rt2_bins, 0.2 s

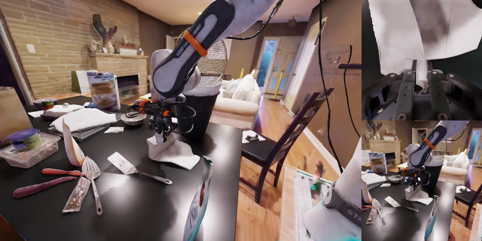R 583 46 109, 0 0 -100, -99 -13 0, 18. Camera 213 420 431, 54 -74 -41, -79 -61 4

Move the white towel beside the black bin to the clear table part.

0 134 128 118 128 128 128 255
